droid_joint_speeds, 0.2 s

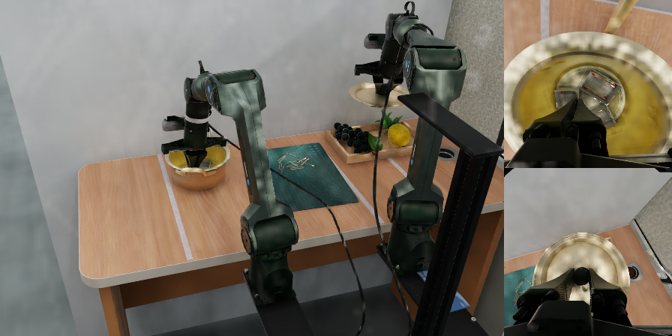R joints -18 95 -84 -2 56 2, 399 -280 194, 45 -14 -88, -31 -95 -1, 22. L joints 6 121 -88 8 62 -9, 405 233 25, -1 13 -99, 21 -97 -13, 2. Camera -690 379 734, 81 -23 -54, -27 -96 0

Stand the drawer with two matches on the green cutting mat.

[0.00, 0.00, 0.00, 0.00, 0.00, 0.00, 0.89, 0.00, -0.07, -0.13, -0.01, 0.19, 0.03, 0.98]
